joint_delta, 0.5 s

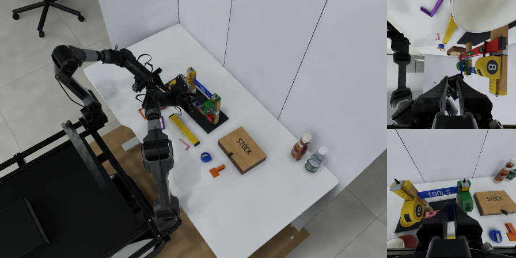R joints 66 104 -80 -65 63 97, 342 -12 198, 86 -8 -51, -10 -99 -2, 9. L joints -2 76 -38 -84 63 -63, 260 109 180, 30 -89 -34, 94 33 -4, 18. Camera -151 -672 1291, 31 42 -85, 81 -59 0

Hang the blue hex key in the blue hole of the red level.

R483548457483534516491 L504497500498505500501
